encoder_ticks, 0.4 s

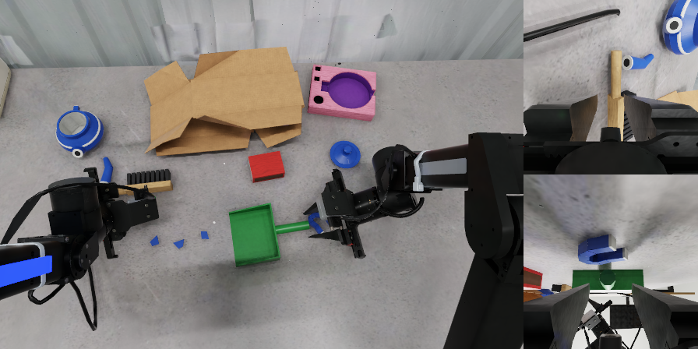R joints -7 129 63 -36 -53 -107, 314 -154 39, -4 81 -58, -100 -5 1, 46. L joints -4 112 42 20 -3 86, 407 233 43, 61 0 -80, 80 0 61, 31. Camera 139 -20 740, 38 -6 -92, -12 -99 1
1970,3518,2764,1642,1446,834,46,1998,3327,2529,2278,2012,3032,31

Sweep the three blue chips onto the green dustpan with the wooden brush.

2034,3538,2725,1800,1430,950,46,2005,3424,2594,2322,2023,3038,31
